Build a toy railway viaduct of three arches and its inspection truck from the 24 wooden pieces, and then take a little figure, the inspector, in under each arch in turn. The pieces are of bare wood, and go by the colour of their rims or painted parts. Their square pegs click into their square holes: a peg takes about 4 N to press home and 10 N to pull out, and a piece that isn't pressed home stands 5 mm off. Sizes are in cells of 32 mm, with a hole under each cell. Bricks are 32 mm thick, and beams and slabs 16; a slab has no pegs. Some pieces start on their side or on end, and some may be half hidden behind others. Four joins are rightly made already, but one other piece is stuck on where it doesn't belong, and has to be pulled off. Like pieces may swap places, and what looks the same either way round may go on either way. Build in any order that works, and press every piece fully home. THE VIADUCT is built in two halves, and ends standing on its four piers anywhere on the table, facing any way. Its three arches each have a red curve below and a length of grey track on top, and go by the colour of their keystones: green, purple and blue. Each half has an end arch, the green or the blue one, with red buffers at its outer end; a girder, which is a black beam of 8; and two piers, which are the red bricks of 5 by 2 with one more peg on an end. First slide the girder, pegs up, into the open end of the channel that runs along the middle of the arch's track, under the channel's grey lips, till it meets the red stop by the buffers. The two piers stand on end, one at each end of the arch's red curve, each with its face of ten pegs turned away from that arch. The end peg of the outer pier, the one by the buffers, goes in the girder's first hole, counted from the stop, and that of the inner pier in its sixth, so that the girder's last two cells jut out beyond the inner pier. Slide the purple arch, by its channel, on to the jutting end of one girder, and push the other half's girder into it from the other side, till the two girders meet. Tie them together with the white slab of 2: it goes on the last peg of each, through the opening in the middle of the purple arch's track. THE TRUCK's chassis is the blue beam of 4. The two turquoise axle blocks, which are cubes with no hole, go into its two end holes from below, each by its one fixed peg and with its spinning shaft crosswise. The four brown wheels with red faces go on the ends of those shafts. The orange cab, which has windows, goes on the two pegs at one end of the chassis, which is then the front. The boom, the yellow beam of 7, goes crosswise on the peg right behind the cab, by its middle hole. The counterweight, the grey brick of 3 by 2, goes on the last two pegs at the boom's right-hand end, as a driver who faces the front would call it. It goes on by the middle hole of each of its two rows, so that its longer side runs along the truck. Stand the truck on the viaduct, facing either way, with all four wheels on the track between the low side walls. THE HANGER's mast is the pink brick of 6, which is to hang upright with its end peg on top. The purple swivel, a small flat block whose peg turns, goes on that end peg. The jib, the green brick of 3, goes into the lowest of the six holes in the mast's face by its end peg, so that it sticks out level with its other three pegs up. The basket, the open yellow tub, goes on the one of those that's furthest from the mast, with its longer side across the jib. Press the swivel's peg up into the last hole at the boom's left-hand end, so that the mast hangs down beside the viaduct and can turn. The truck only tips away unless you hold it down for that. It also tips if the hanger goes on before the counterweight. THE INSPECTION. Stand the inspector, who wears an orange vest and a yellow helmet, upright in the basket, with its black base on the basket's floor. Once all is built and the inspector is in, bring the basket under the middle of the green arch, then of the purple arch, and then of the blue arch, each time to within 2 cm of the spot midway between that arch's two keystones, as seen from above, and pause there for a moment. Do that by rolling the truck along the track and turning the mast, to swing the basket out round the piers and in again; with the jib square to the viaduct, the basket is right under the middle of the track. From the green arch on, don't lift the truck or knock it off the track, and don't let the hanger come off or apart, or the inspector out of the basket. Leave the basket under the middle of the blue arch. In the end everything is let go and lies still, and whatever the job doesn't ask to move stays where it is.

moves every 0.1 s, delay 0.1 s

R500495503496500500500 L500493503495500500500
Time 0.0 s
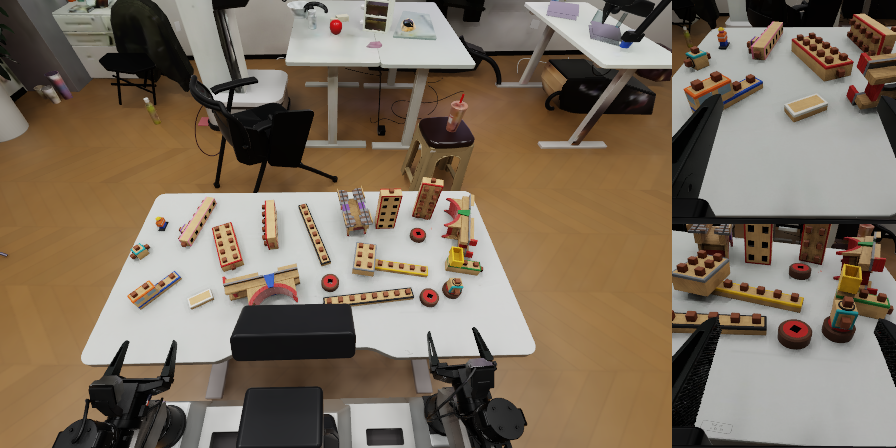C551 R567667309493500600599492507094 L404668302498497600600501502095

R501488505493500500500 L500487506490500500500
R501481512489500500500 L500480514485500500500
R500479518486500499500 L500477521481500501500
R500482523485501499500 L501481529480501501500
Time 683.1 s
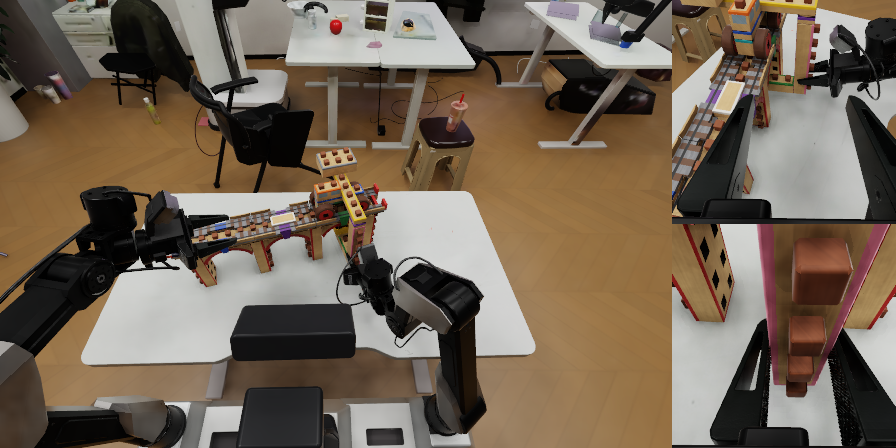C551 R515681369469527591595500532031 L452618341586522546546501411056

R492500497
R495500498
R497500499
R497500499
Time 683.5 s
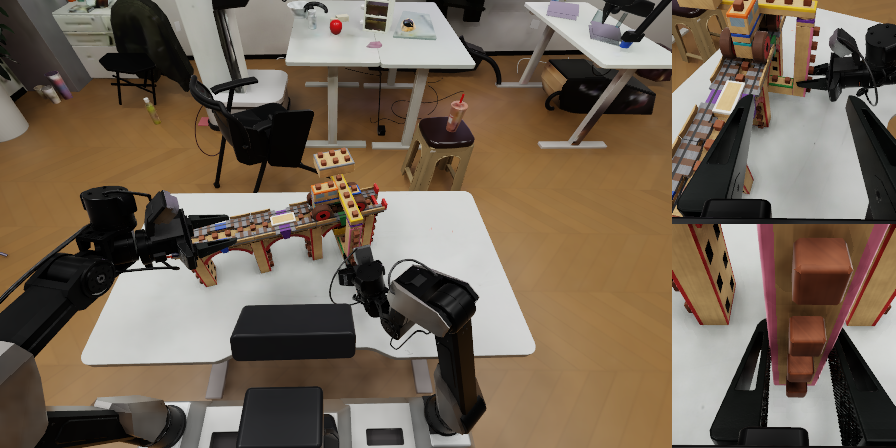C551 R514681369472527592596500529031 L452618341586522546546501411056

R497500499
R498500499
R498500499
hold
hold
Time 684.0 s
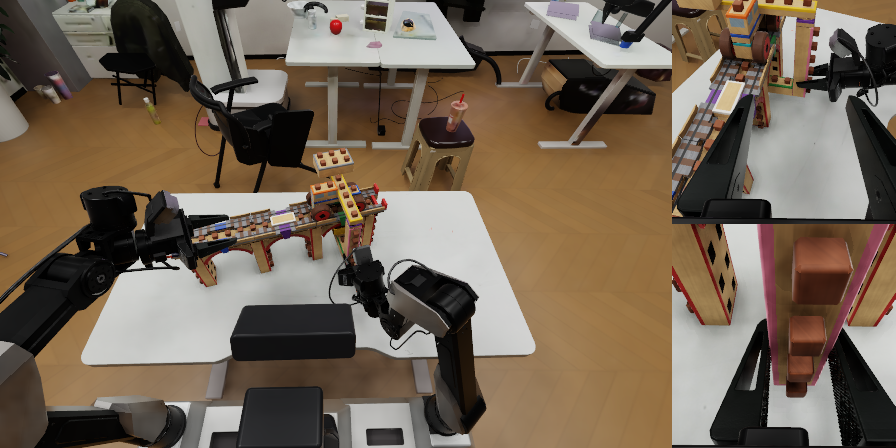C551 R513681368472527592596500530031 L452618341586522546546501411056

hold
hold
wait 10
R504500501500496500500
R507499501500492500500
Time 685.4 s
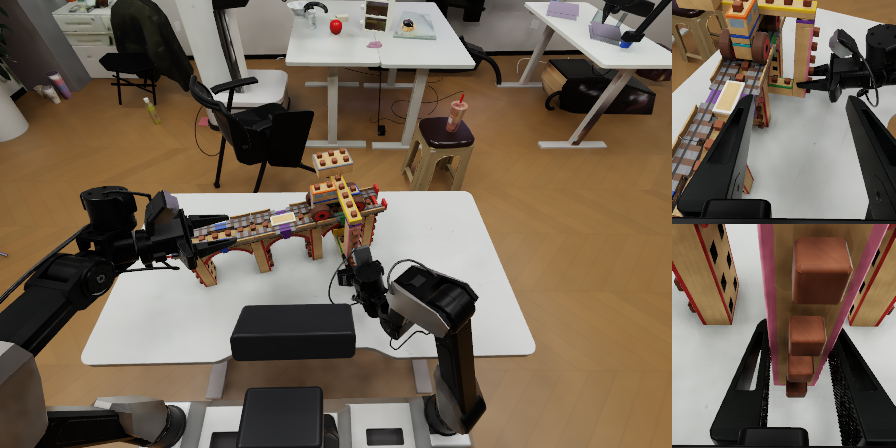C551 R512681368470527591595500531031 L452618341586522546546501411056

R514499503500490500500
R516499504500488500500
R518500505500487500500
R518500505500487500500
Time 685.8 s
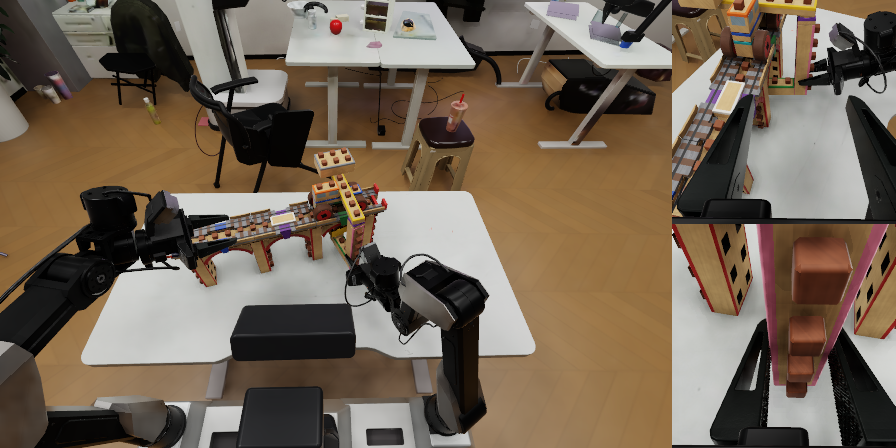C551 R515681369453527584587500549031 L452618341586522546546501411056

R519499505500488500500
R519499505500488500500
R518500505500487500500
R517500506500487500500
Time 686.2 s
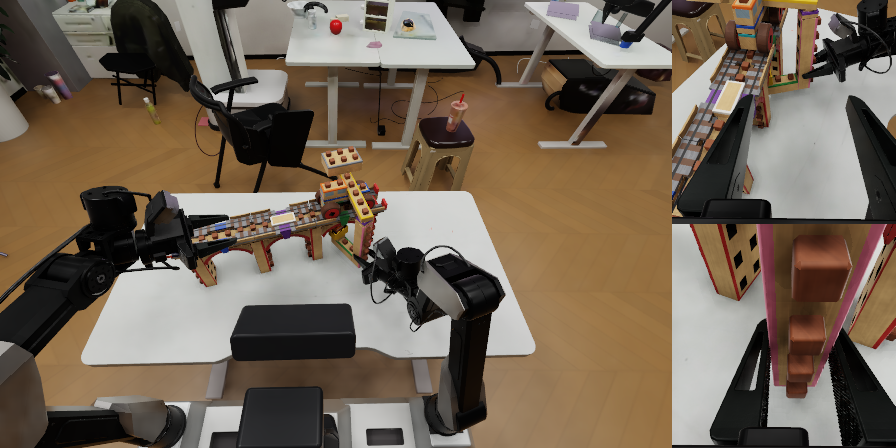C551 R520681370436527571574500567031 L452618341586522546546501411056

R513500506500487500500
R508499505500487500500
R505499503500486500500
R505499503500486500500
